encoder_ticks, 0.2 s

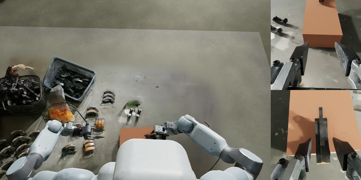R joints -35 49 -36 80 6 -8 -47, 348 -59 82, -4 60 -80, 100 6 -1, 36. L joints 51 -36 13 -59 -32 -35 69, 336 253 145, 6 -88 -48, -100 -6 0, 42. Camera -1 30 1442, 45 2 -89, 3 -100 -1
1650,2603,1635,2962,2121,1959,1518,36,2626,1640,2197,1373,1683,1652,2829,42

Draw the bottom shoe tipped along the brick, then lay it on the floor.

1652,2598,1637,2969,2123,1958,1515,36,2629,1640,2199,1358,1692,1665,2816,42
